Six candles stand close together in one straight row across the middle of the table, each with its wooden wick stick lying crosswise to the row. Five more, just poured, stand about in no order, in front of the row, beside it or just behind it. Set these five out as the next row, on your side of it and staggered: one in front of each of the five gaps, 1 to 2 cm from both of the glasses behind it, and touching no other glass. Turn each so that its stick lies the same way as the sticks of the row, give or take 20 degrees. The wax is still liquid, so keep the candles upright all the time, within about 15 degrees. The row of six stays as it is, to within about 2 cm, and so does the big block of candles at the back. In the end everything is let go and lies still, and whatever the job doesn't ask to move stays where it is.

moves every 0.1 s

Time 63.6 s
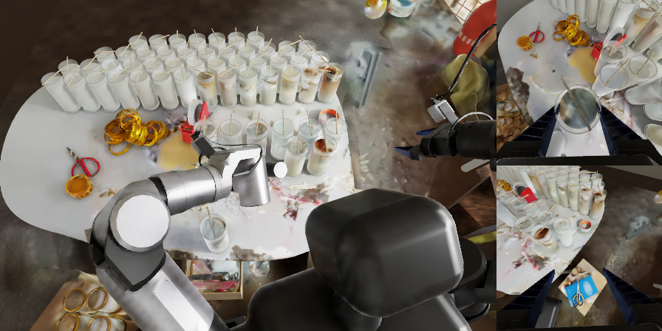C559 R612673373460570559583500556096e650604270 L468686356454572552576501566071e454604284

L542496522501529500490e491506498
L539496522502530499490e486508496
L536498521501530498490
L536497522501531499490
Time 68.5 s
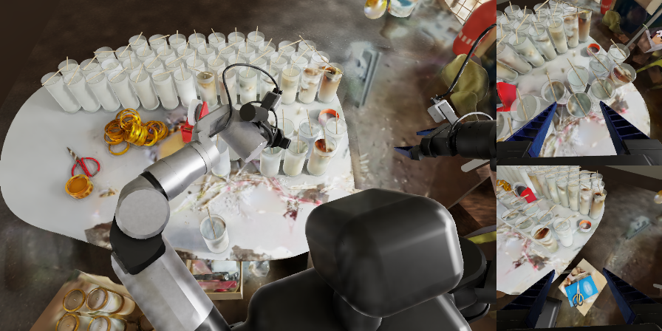C559 R612673373460570559583500556096e650604270 L515676382536572559586500449090e452615289

L476483461497502502508
L470497448497503502500
L465510441496503502500
L466514439496503503500
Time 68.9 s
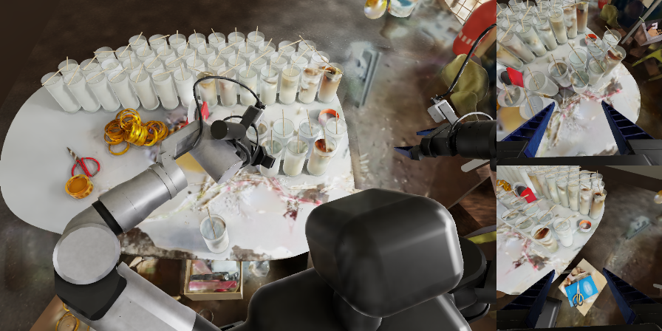C559 R612673373460570559583500556096e650604270 L502673362536574556584500446094e438612273

L465516439495503503500
L465516439495504503500
L464516440495503502500
L465515439496502502500
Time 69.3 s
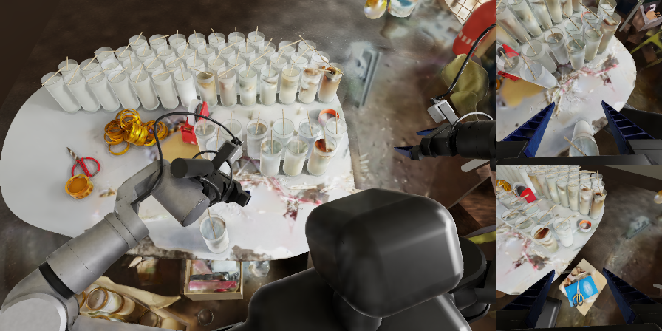C559 R612673373460570559583500556096e650604270 L487678338536578551582501442094e427614250

L466514441496502502500
L467514442496502502500
L475511457
L484509470
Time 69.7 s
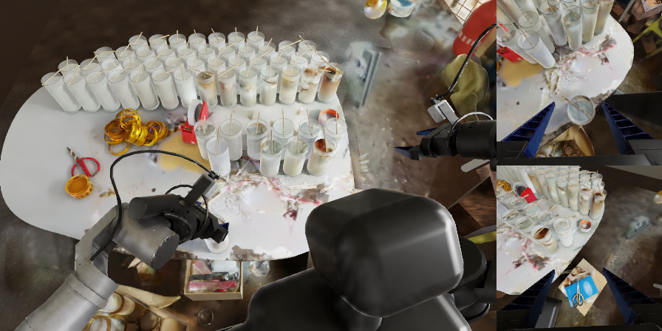C559 R612673373460570559583500556096e650604270 L475681319535580549580501441094e424617228

L493506485
L498504494
L501503497
L500503497
L500503497
L500503497
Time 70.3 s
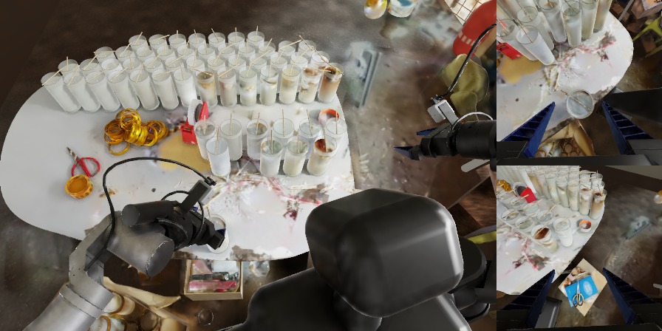C559 R612673373460570559583500556096e650604270 L473682316535581548580501441094e425618224

L500502498
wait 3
Le500500500
L498500500e500500499
L496499499500499500500e500501498
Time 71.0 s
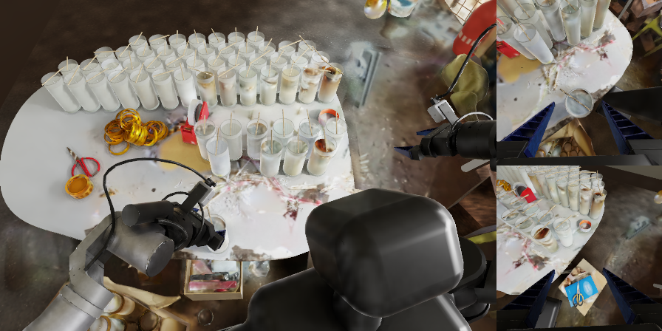C559 R612673373460570559583500556096e650604270 L473683315535581547580500440094e425618224

L493498499500497501500e500502497
L492497499500496501500e500503496
L492497499500496501500e499504496
L491496499500496501500e499505496
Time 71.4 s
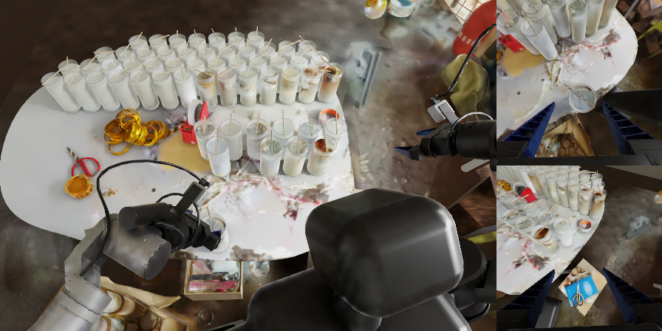C559 R612673373460570559583500556096e650604270 L470682314531582548584500445094e425620222

L491496499500496501500e499507495
L490496499500495501500e498508495
L491496499500495500500e498510496
L493496499500496499500e497512497
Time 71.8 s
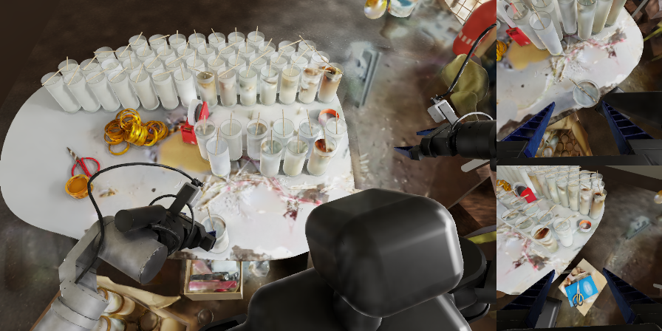C559 R612673373460570559583500556096e650604270 L466682313528583549587500451094e424623220

L495497500500496499500e497513499
L496497501500496499500e496513501
L498498501500496499500e496514503
L500498502500497499500e496514505
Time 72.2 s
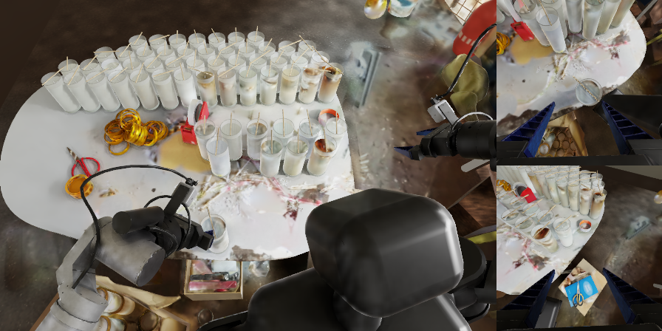C559 R612673373460570559583500556096e650604270 L465681313526583549590498457094e422629221

L504499502499499499500e495514508
L505500502499499499500e495514511
L506500503e496513512
L508500504499500500500e496511514
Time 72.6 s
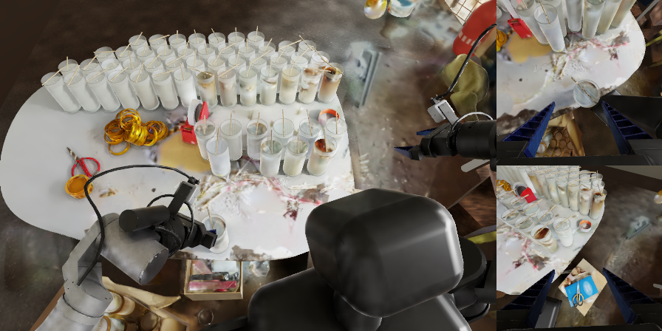C559 R612673373460570559583500556096e650604270 L467682313526584548591496458094e421634225

L510500504e496509518
L509500504499502501500e497508518
L509501503498502501500e498506518
L509499504499502502500e498503519
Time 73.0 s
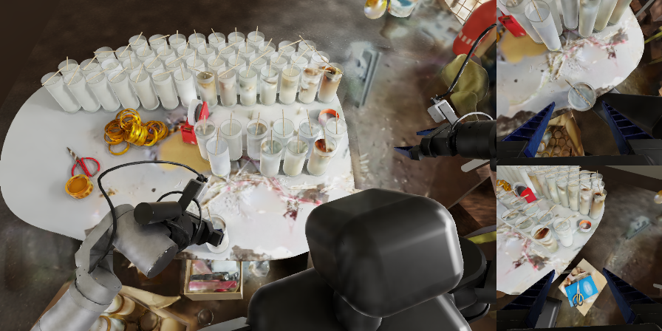C559 R612673373460570559583500556096e650604270 L470683314526586544590496457094e419637232

L508499504499502503500e499502518
L507500504499502503500e499501517
L507499504e500500515
L505499503500501502500e500499512
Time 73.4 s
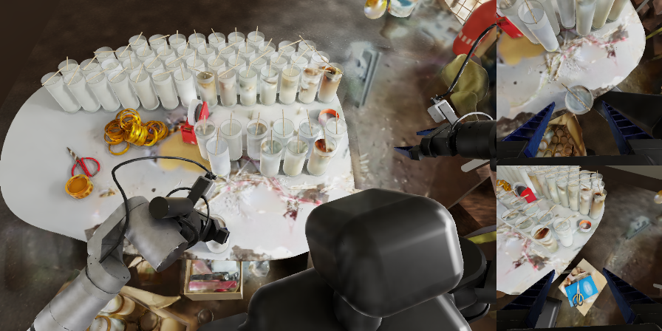C559 R612673373460570559583500556096e650604270 L473683315524587543589497455094e419638238

L504499502499501503500e500499511
L503499502e500499509
L502498503e500499504
L500499502e500500501
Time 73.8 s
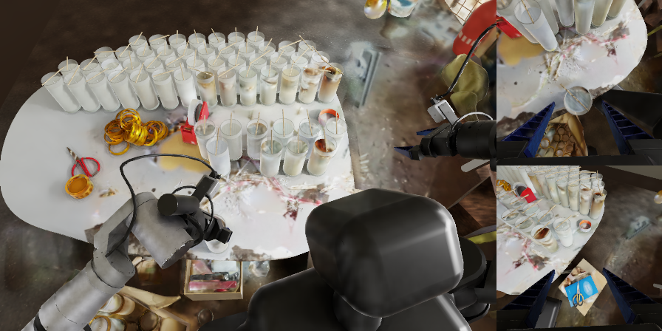C559 R612673373460570559583500556096e650604270 L474684315522588541589499454094e419637241

hold
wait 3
L500507501
L500516501
L501529499
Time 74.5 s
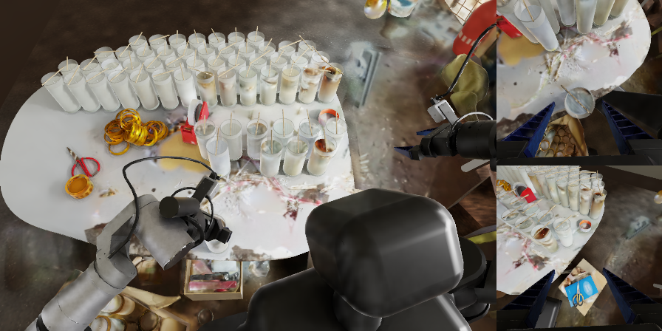C559 R612673373460570559583500556096e650604270 L473688316521588542589500455094e419639241

L501538498
L502534496
L502525496
L502512499
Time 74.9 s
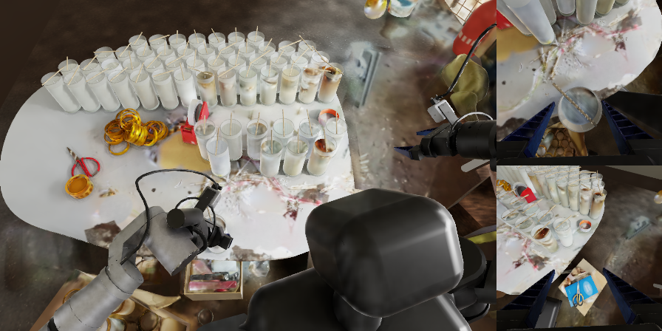C559 R612673373460570559583500556096e650604270 L473699316522588542589500455094e419644239

L502504499
hold
hold
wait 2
L500499500500501500460
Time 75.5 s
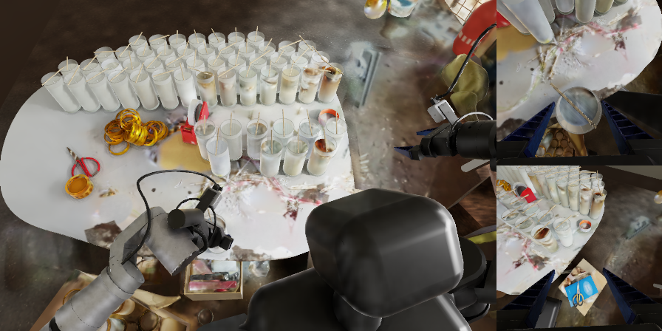C559 R612673373460570559583500556096e650604270 L474700316522588541589499454087e419645239

L500499500500501500460
L500499500500500500474
L500499500500500500485
L500490500500500500485
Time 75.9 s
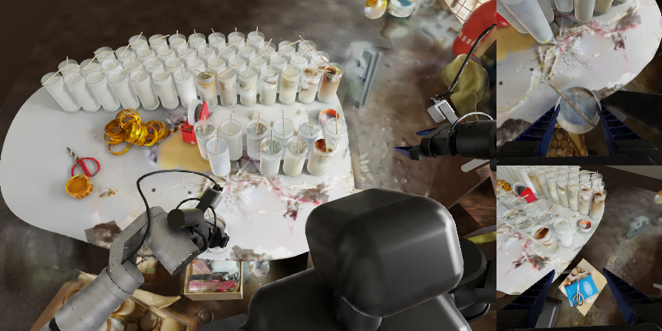C559 R612673373460570559583500556096e650604270 L474700315522589541589499454071e419644239

L500481500500500500485
L501469510
L503462517
L511471535502503500490
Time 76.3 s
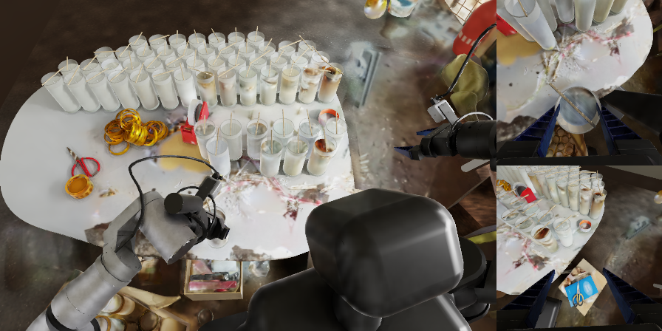C559 R612673373460570559583500556096e650604270 L474690318522589540589499454071e419642244

L517483549502504500490
L522492555501506500490
L522495557501507500490
L522497557500507499490
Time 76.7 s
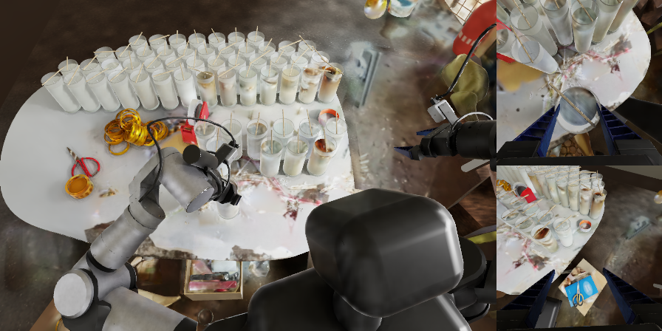C559 R612673373460570559583500556096e650604270 L482686339525589539584500446071e427647269

L521498557500507499490
L520498557500507500490
L519497557500507500490e537489540
L517498558501506499490e541486537
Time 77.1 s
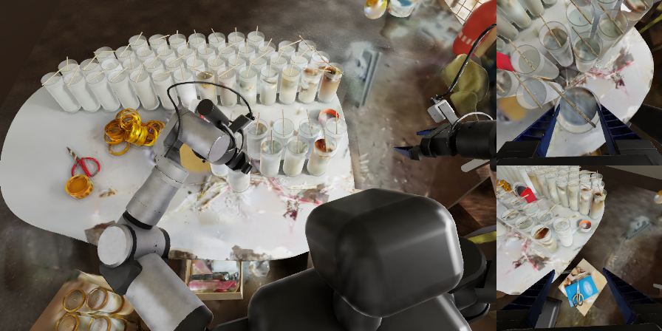C559 R612673373460570559583500556096e650604270 L491686362529589535577500436071e441646288

L514498560501505499490
L508509548
L503516537
L499521519
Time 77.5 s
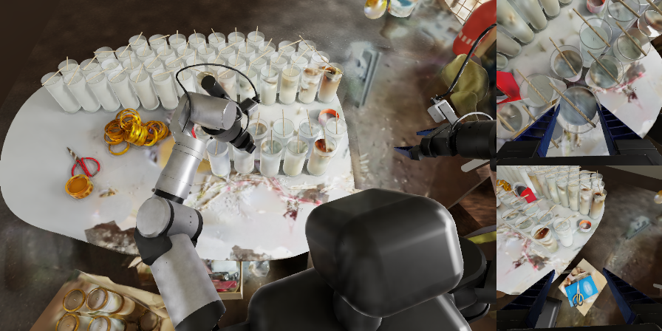C559 R612673373460570559583500556096e650604270 L495692383531589534574500433071e458644300

L501519507
L501511502
L502503500
L503497502
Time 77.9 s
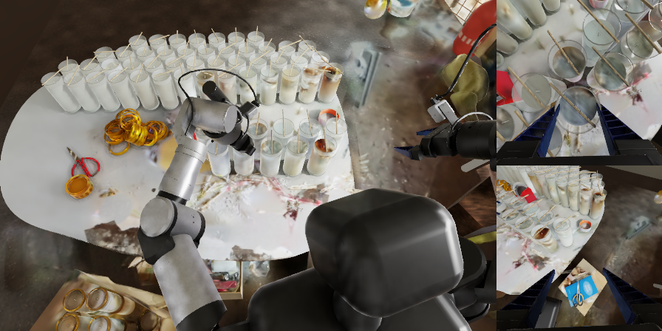C559 R612673373460570559583500556096e650604270 L495696384531589534574500433071e459646300

L502497502
L502497502
L502496502
L502497501
L501498501
hold
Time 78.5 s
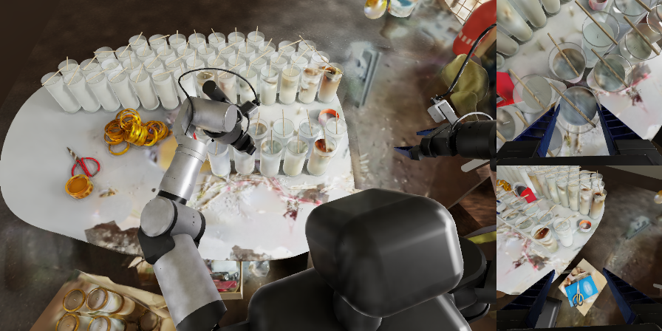C559 R612673373460570559583500556096e650604270 L495696384532588535574500433071e459646300

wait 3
L500507499
L500514498
L499515497
L498510498
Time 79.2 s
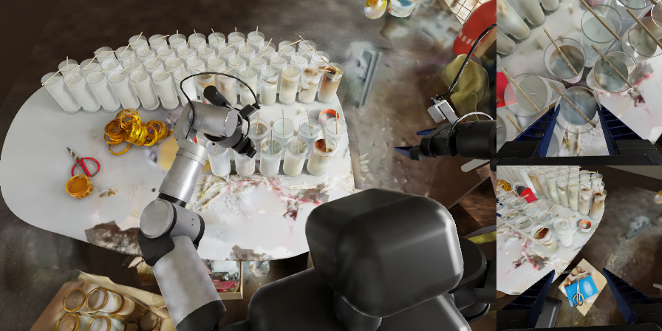C559 R612673373460570559583500556096e650604270 L495699384532588535574500433071e458648300

L499505499
L498503499
L498502499
L498502500
L498502499
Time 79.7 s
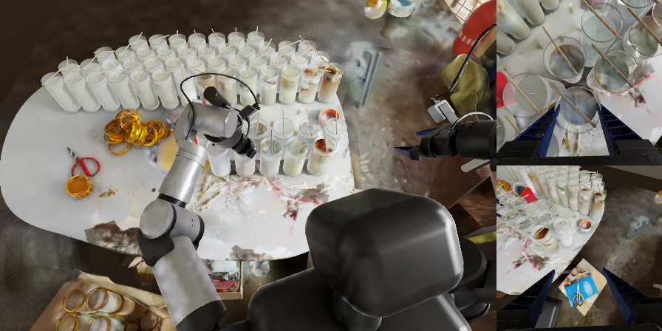C559 R612673373460570559583500556096e650604270 L495700384532588535574500433071e458648300

L499502499
hold
hold
hold
L500500500500501500514
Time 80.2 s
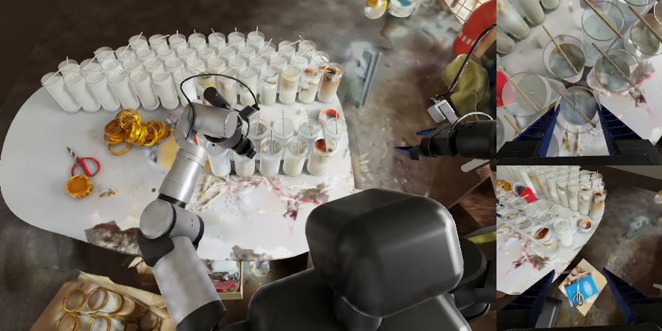C559 R612673373460570559583500556096e650604270 L495700384532588535574500433072e458648300

L500500500500501500511
L500491500500500500507
L500483499
L499461499
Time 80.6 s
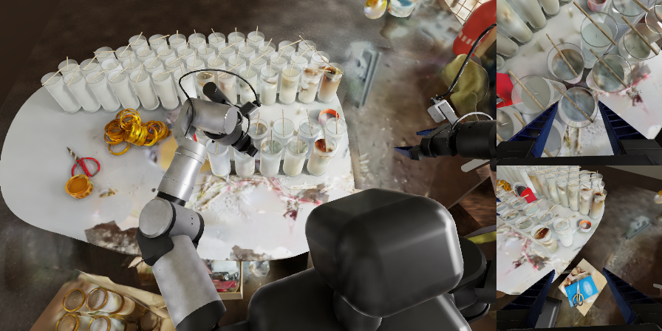C559 R612673373460570559583500556096e650604270 L495694384532588535574500432080e459645300

L498447499
L499444494500500500523
L499452486500500500522
L498471472500501501512
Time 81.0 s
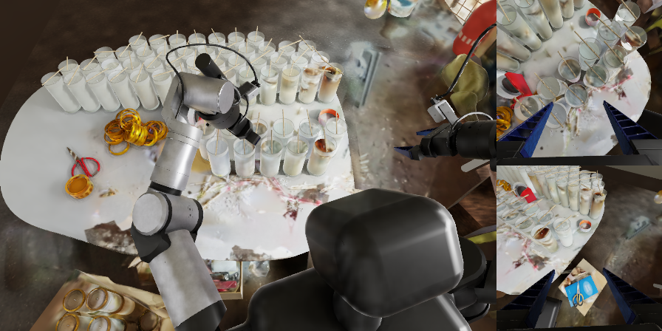C559 R612673373460570559583500556096e650604270 L495673379532588535574500433101e458635299

L499486460
L498502463
L499508473
L500507485e486499490
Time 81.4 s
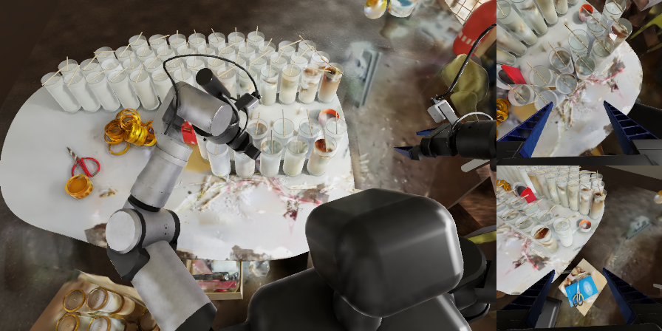C559 R612673373460570559583500556096e650604270 L495672367532588535574500432102e448637293

L499503495e494493494
L498501500
hold
hold
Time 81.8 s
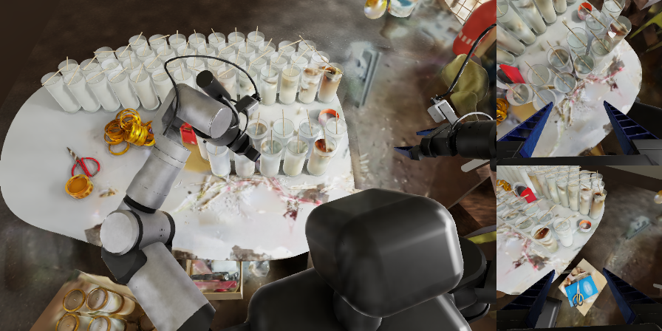C559 R612673373460570559583500556096e650604270 L495672366532588535574500432102e446635292

hold
hold
hold
hold
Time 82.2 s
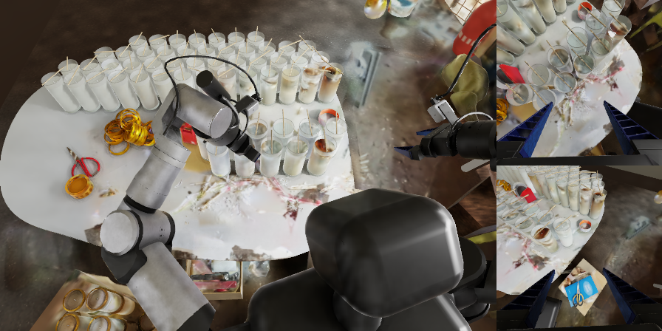C559 R612673373460570559583500556096e650604270 L495672366532588535573500432102e446635292

hold
hold
hold
hold
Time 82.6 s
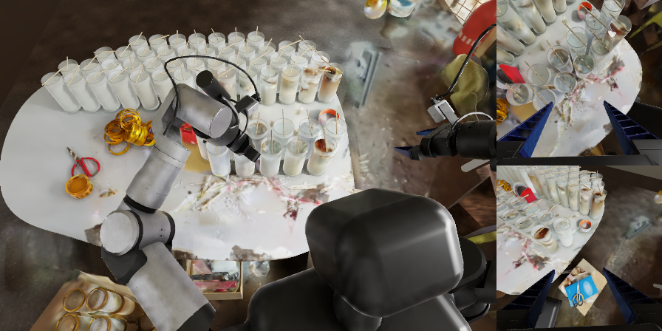C559 R612673373460570559583500556096e650604270 L495672366532588535573500432102e446635292

hold
hold
hold
hold
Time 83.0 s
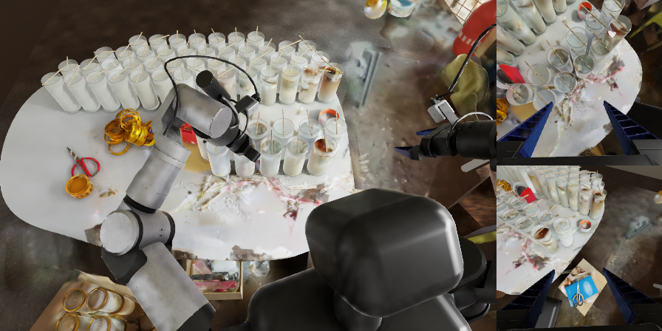C559 R612673373460570559583500556096e650604270 L495672366532588535573500432102e446635292

done
